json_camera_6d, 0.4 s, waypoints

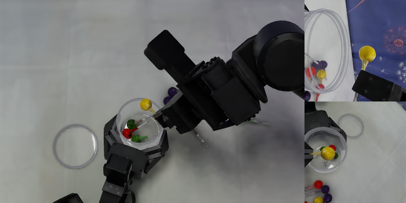R 20 30 735, -44 23 87, 62 -62 48, 3. L -20 43 834, 32 -84 44, 94 31 -9, 99. Camera 862, 0 -29 -96
{"right": {"position": [0.020, 0.030, 0.735], "rotation": [-0.646, -0.752, -0.131, 0.622, -0.618, 0.480], "gripper": 0.003}, "left": {"position": [-0.020, 0.043, 0.834], "rotation": [0.060, -0.443, -0.895, 0.945, 0.315, -0.092], "gripper": 0.099}}

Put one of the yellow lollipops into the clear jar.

{"right": {"position": [-0.014, 0.037, 0.745], "rotation": [-0.539, -0.842, 0.006, 0.750, -0.477, 0.457], "gripper": 0.000}, "left": {"position": [-0.020, 0.042, 0.834], "rotation": [0.060, -0.442, -0.895, 0.945, 0.315, -0.092], "gripper": 0.079}}
